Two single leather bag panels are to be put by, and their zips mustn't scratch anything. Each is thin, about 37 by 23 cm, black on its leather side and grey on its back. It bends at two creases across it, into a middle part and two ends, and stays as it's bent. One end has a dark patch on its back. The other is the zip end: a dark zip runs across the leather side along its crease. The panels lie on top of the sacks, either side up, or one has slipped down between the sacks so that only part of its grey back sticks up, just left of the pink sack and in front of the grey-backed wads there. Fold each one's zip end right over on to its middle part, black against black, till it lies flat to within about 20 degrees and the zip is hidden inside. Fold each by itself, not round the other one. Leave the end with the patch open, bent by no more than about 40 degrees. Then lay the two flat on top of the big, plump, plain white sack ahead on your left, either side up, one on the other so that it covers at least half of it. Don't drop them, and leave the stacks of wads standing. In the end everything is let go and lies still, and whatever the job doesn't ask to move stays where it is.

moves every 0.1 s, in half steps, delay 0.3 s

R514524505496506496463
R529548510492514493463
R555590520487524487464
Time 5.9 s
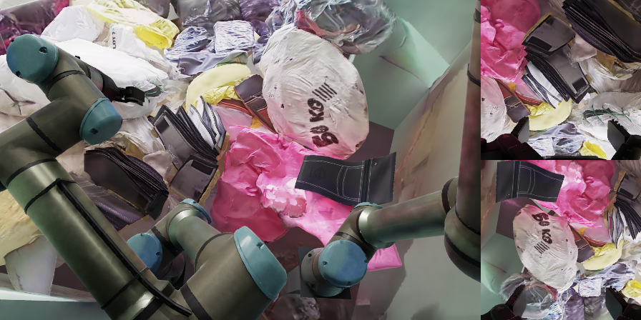C562 R556567370504588547400503503087 L422643375503588547400503502088

R569612523483532485479
R578630527481536481494
R578628527481536483500
R578628527481534481500
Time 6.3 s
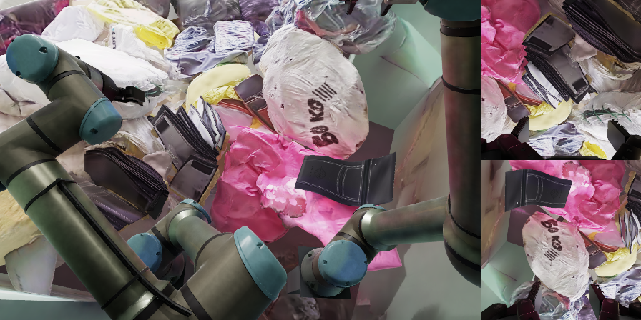C562 R564582373516591539402511515050 L422643375503588547400503502088

R578628525479536483500
R576630527479536481500
R576630527479536481500
R576630527481534481500
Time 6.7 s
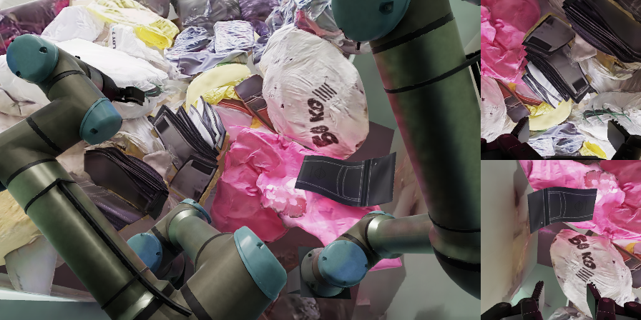C562 R579605378534591522409526534050 L422643375504588547400503502088

R576628527481536481500
R576630527481536483500
R576630527479536481500
R576630527479536481500
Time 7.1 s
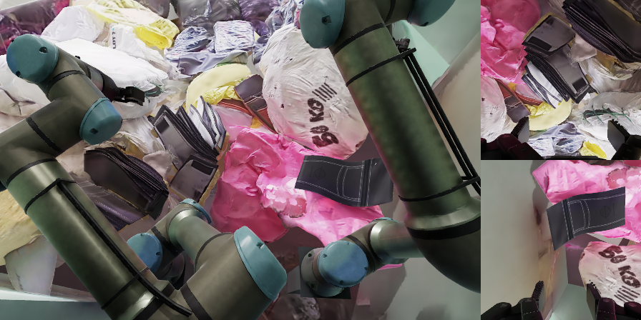C562 R593629383548588501423541549050 L422643375504588547400503502088

R574630527479536481500
R574630527481536481500
R574630527481534483500
R576630527479534481500
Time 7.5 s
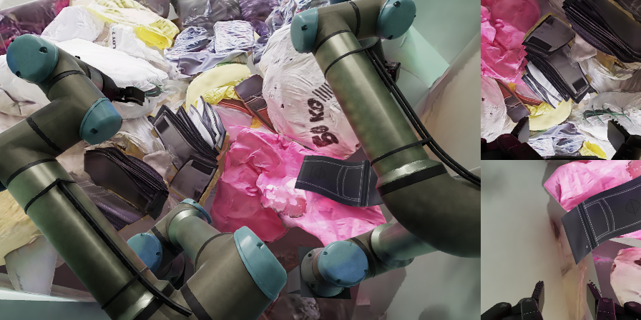C562 R606653388556580478442557558050 L422643375504588547400503502088

R576630527479536481500
R574628527479536481500
R574628527481536481500
R574628527479534483500
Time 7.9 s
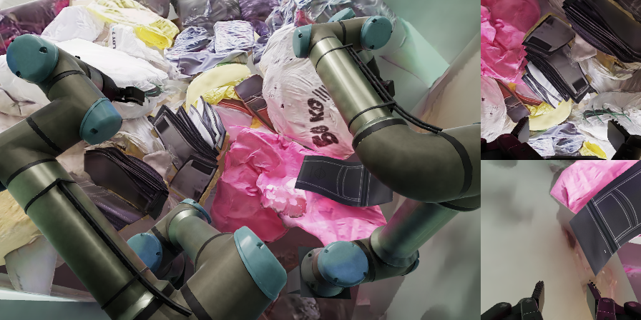C562 R620677393557569455463570560050 L422643375504588547400503502088

R574628527479536481500
R574628527479536481500
R572630527481536481500
R572630527481534483500
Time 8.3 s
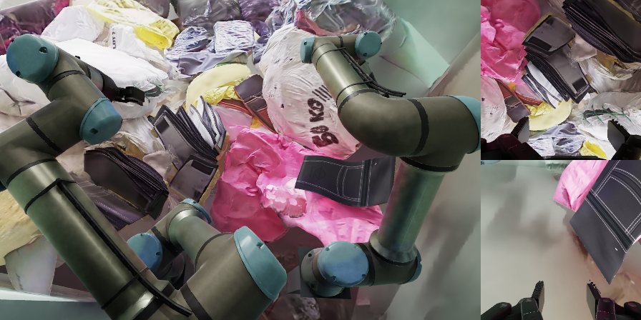C562 R634700398552555435485581556050 L422643375504588547400503502088

R572630527479536483500
R561608522483530485500
R547584517487522487500
R522542507494510494500
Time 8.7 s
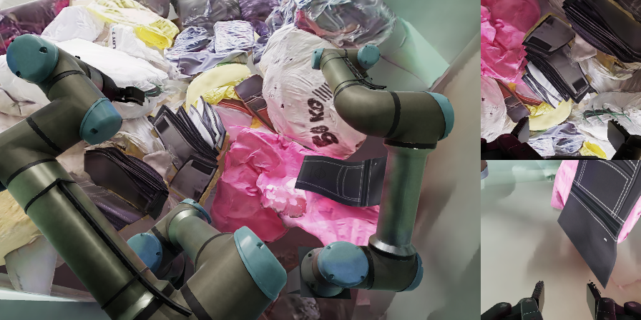C562 R647724403541540418507588547050 L422643375504588547400503502088

R510518505498504498500
hold
hold
hold
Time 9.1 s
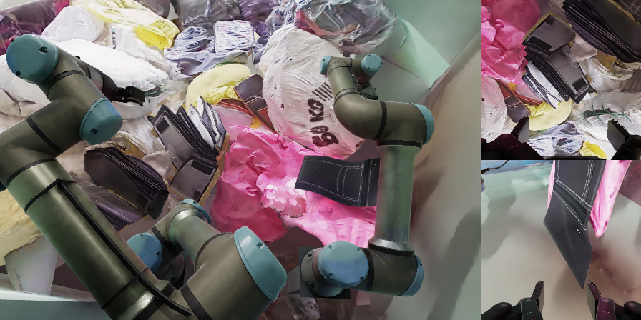C562 R653735405535533412516590540050 L422643375504588547400503502088

R503514492500504496500
R507532482501506492500
R512560465501510486500
R517578453501512484500
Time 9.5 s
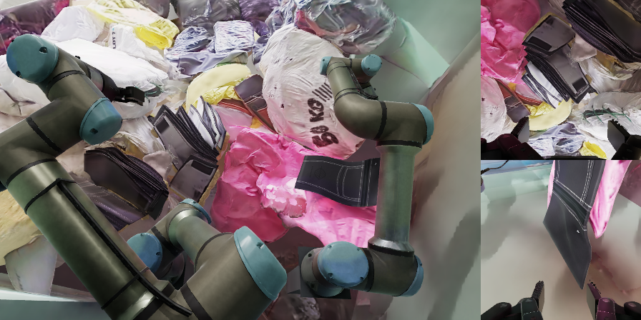C562 R653735405534533412516590541050 L422643375504588547400503502088

R518564445501510488500
R516542445500506494500
R514516447
R513506449
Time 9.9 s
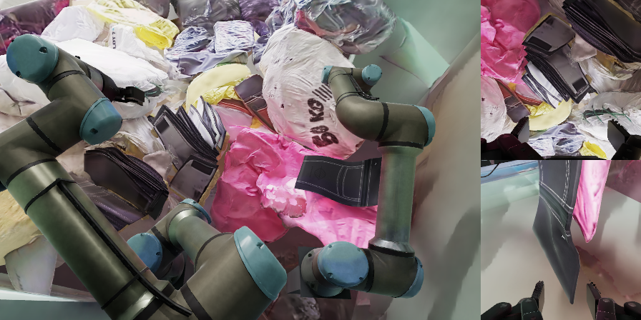C562 R656747397531531410527588540050 L422643375504588547400503502088

R513502451
R513504451
R506496470498500500478
R499488488496502498478
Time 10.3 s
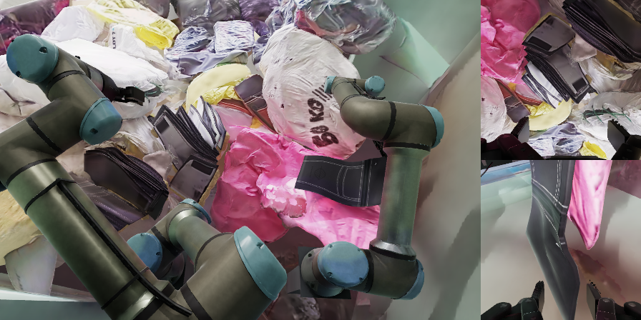C562 R658749387531531410528588540050 L422643375504588547400503502088

R488470503490504497465
R482460505484506497480
R478456506482508497472
R480458507482508497485
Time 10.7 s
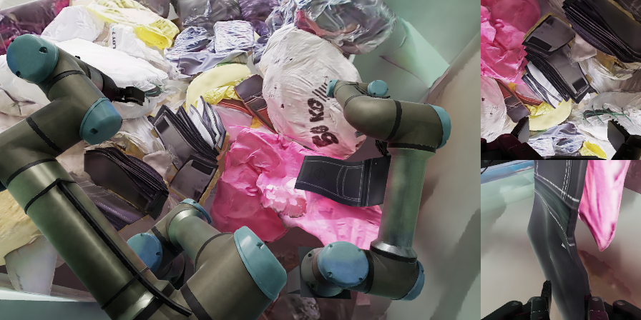C562 R658747384530529409529588537028 L422643375504588547400503502088

R486472503488506497487
R492484501492502497500
R496496500
hold
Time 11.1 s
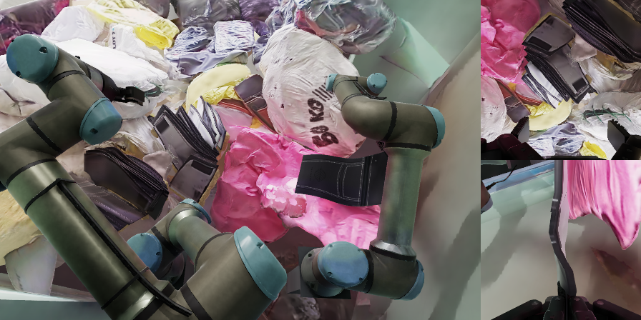C562 R654739385526518405532591526003 L422643375504588547400503502088

hold
hold
R494482496502502498498
R489462491506504494498
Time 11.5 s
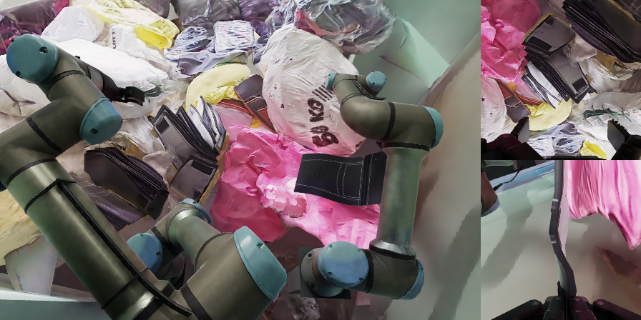C562 R654738385526517405533591525003 L422643375504588547400503502088

R479424483511508489498
R473404478515510483498
R466390474517512479498
R462392475519512479498
R448390474526516474498
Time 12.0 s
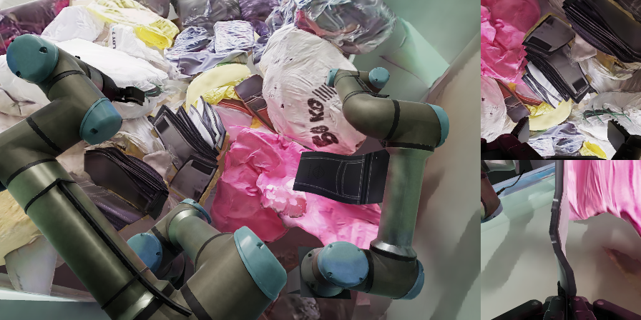C562 R651727382523521405539587529003 L422643375504588547400503502088

R434386473530520468498
R420384472535524462498
R416386472535524462498
R414386474537524462498
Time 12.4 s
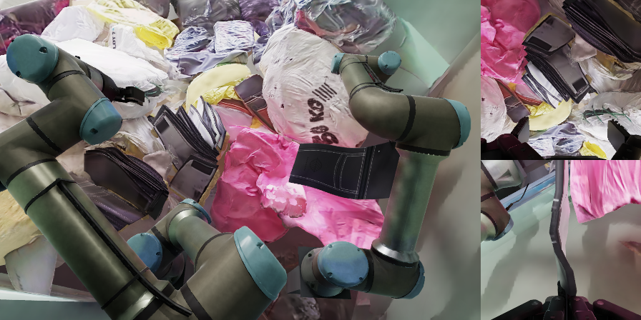C562 R642707377518531407556574536003 L422643375504588547400503502088

R411386476539522463498
R407388482540514465498 L508506507500508494467
R405392488540508469498 L513512511503516486467
R398398503542494479498 L525522522504528474468
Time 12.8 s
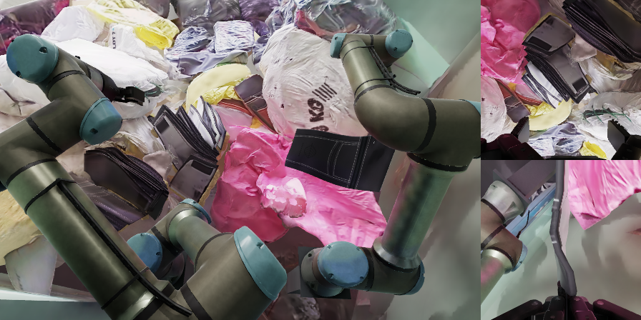C562 R626686373514548414577549540003 L422643375504588547400503502088

R393404513543482485498 L532528526504536468483
R396420529541464493498 L538532531504542464500
R403434536536456498498 L538530531506542464500
R413452544530448504498 L536530531506540464500
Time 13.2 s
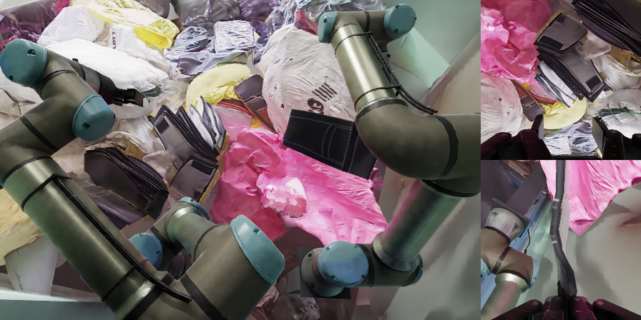C562 R607667372524566429582524551003 L427646378523585547403516517055

R417458544526448508498 L536532529506540464500
R421462547524446508498 L536532529504542464500
R421462547526446508498 L538530529504542464500
R421462547526444508498 L538530531504542464500
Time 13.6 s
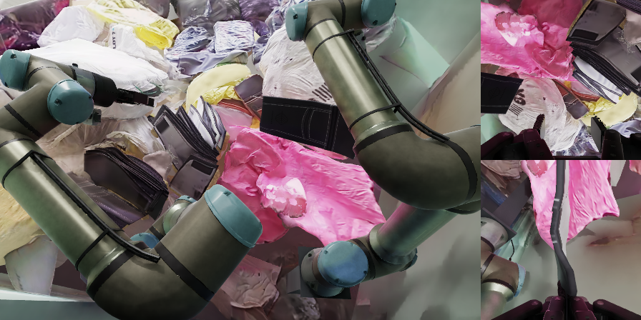C562 R591657380541579455562512577003 L434652383553575540417536542055

R421462547526446508498 L536530529506540464500
R419460547526446508498 L536530529507542462500
R419460547526446508498 L536530529507542462500
R419460547526446508498 L536530529506542464500
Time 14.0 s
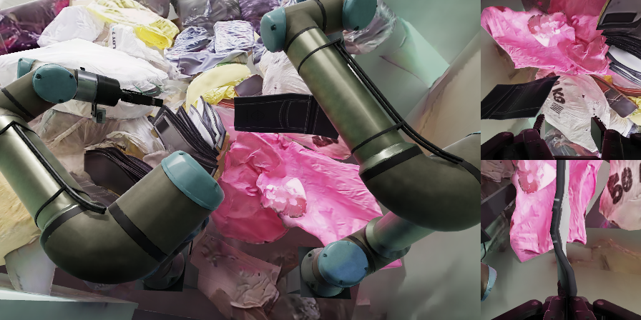C562 R576651389548586484531500595003 L441658388577559524441551563055

R419460547526446506498 L536530529506542464500
R419460547526446506498 L534530528504542464500
R419460547526446508498 L534532528504542464500
R419460547524446508498 L534532526504542464500
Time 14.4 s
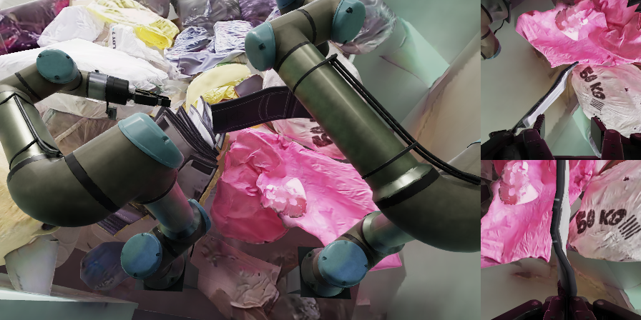C562 R561644397544589514498485599003 L447663393592538503473559576055

R419460547526446508498 L534532526506542464500
R417460546526446506498 L534532528507542462500
R419460545526446508498 L534532528504542464500
R417460544524446508498 L534532526504542464500
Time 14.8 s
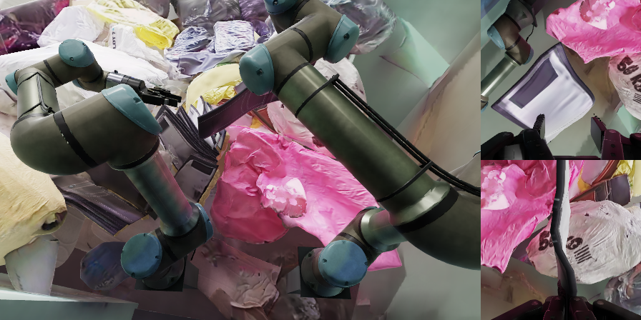C562 R545637406530586541466469589003 L453669398596516478509558581055

R417460544524446508498 L532534526504542464500
R415460544526446508498 L532534526507540462500
R417460542526446508498 L532534528505542462500
R417460544526446508498 L532532528504542464500
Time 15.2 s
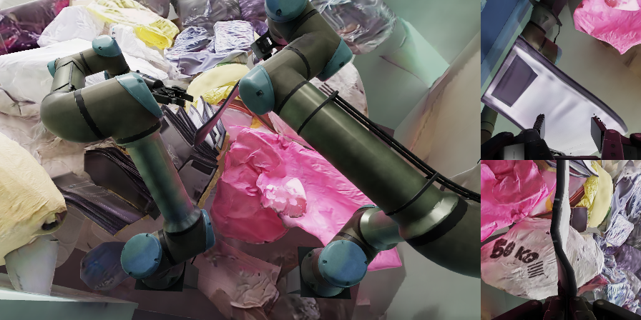C562 R530629415508579561441454566003 L459675403588496453543550576055

R417462544524446506498 L532534528504542464500
R431470537520456505498 L527528522504534470500
R448476529516466503498 L521524517504526476500
R475486514508484503498 L509512509501514488500
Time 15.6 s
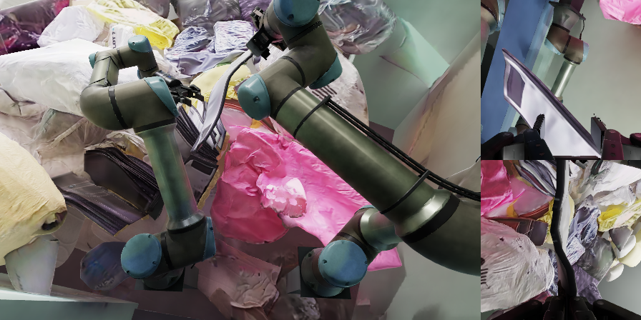C562 R514622423481567571426442534003 L465680408570479432571534562055

R490492505504492500498 L504506502500506496500
hold
hold
hold
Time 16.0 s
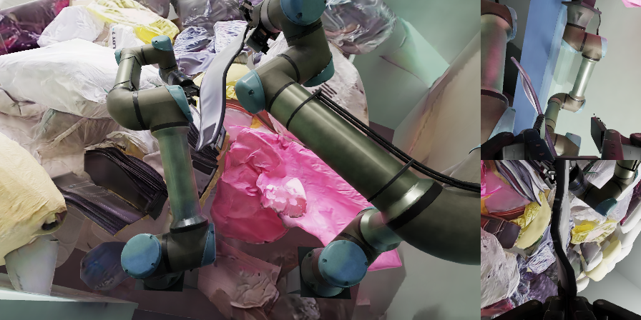C562 R507619426469562572423440519003 L468683410559473424581525553055

hold
L495486492494508506500
L489474483485518511500
L484452467473534520500
L483440455466542526500
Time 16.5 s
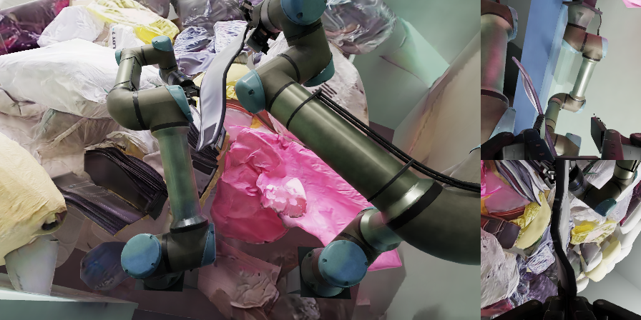C562 R507619426469562572422440519003 L467683410558473423581527552055

L497448450475530518500
L511466453489514507500
L523480455500502500475
L525480456500500500475
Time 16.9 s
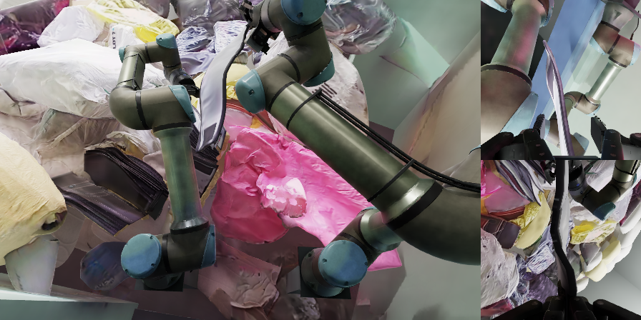C562 R507619426469562572422440518003 L465673403545465418585545527055

L518488471500500500460
L509494487500500500460
L500502500500500500470
L500502500500500500479
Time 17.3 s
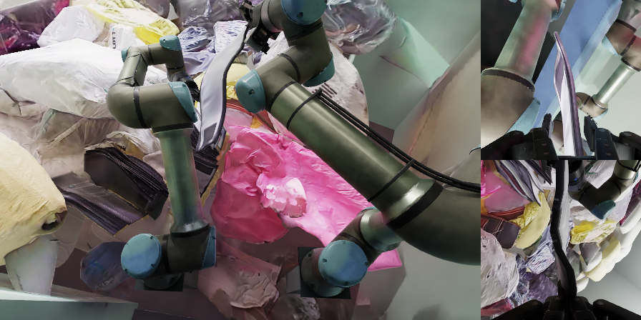C562 R507619426469562572422440518003 L469670395545465418585545527030

L500500500500500500494
L500500500500500500495
L500500500500500500495
hold
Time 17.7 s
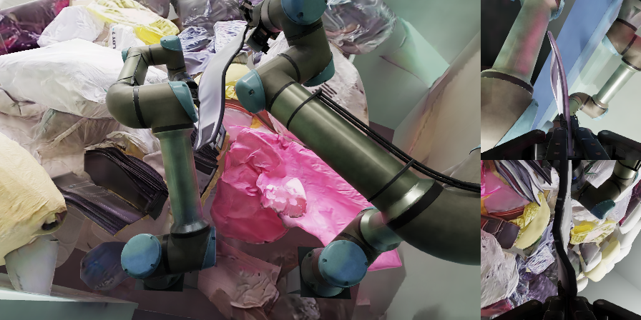C562 R507619426469562572423439518003 L469670395544465417585545527006

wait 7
R502504502496502502514 L506506498504492496495
R502508502494502504512 L514510495508482495495
R500514502488502505512 L524520494519466489495
R496518502483502507500 L533522492523458486495
R494520502480504507500 L538524497527452482495
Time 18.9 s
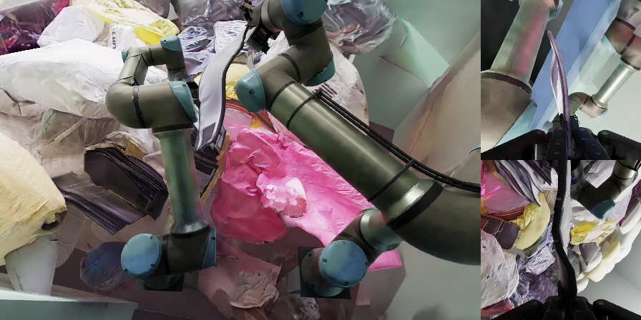C562 R508619426468563571423439520014 L470671395547466419585543531005

R494520502478504504500 L540522501525452482495
R494522502478504503500 L538520509525450484495
R494520502478504503500 L537518511525452484495
R494520500480504501500 L535514516527452484495
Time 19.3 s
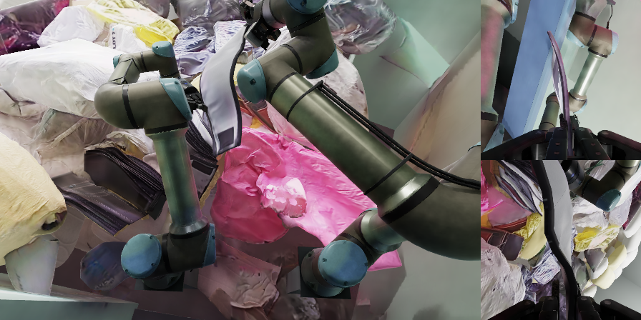C562 R507621427467569564426438528015 L477675394566472430575528560006

R492518497478504499500 L535514518527452482495
R492518497478504497500 L530512524527450482495
R492518497478506497500 L530510526525452482495
R492516495480508495500 L526506530525452484495
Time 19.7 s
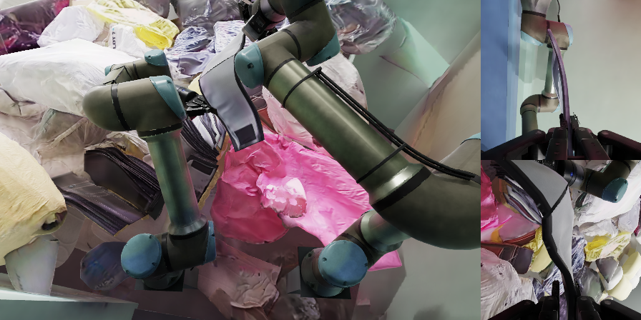C562 R506624426468576556428442538015 L484678396582474449555509583006

R492516493480508495500 L524502532525452484495
R490514493482508493500 L520500535525450484495
R490514493482508493500 L518498537525452484495
R491512491483510491500 L513496541525452484495
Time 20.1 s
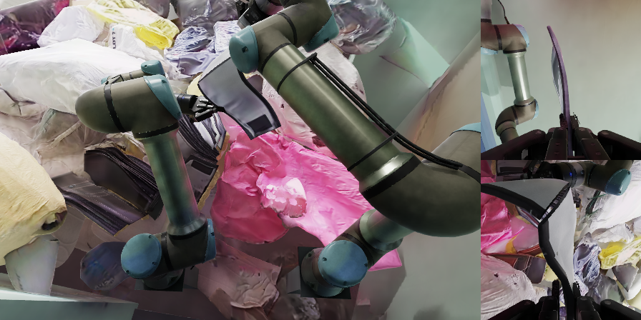C562 R505625426472584547428449548015 L489680401591471472526489596005

R491510489483510491500 L509496541525452484495
R491508487485512489500 L505494542525452482495
R493508485487512489500 L501492542525452482495
R493506485489512487500 L497490544525452482495
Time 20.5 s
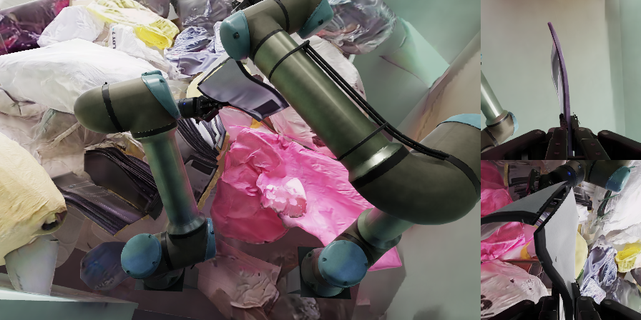C562 R504627424479589539429458557015 L492678408593464495494472596005

R495504486489514487500 L493488544525452484495
R493502483489514487500 L489484541525452484495
R495500484491516489500 L485484541525452484495
R493500483495514490500 L484486535521458485495
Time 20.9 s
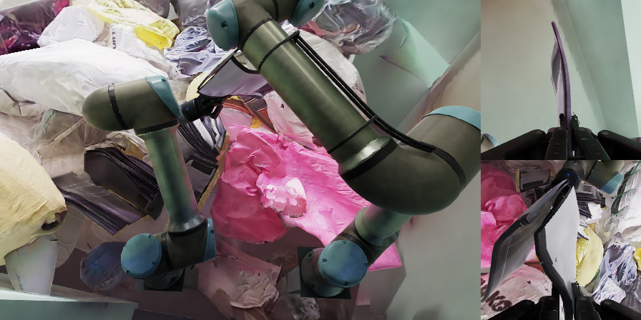C562 R502627421489593534431468565015 L491676416587453516462459583006

R495500486497512492500 L482488529517464487495
R497502490496508494500 L487490519511476491495
R499502492496506496500 L491494513509482493495
R498504496 L495500508504492496495
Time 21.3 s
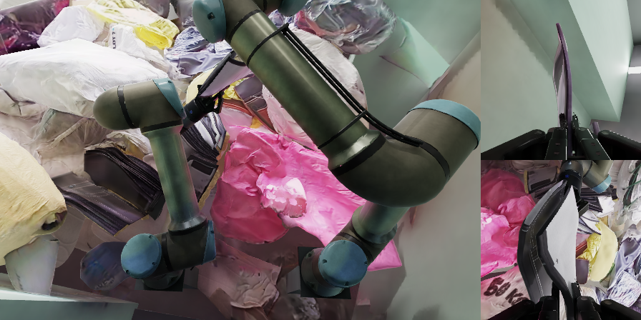C562 R502626418497595531436475572015 L489673423575442531438453563006

R498504498 L498502504
R498504500
R498504500
R498504500
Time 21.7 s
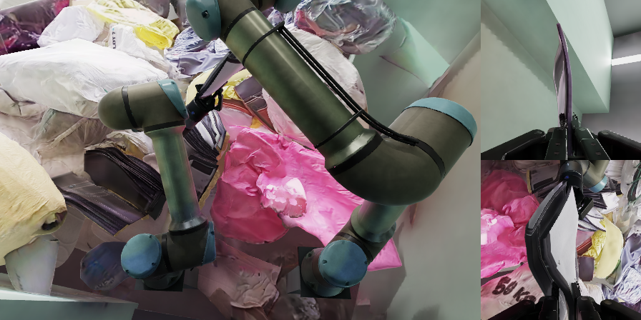C562 R502626417500596530437477574015 L488672424571438534432452555006

R498504500
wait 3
R506504498494510500500
R510508495488518501500
R515510493484524503500
R515508493486524503500
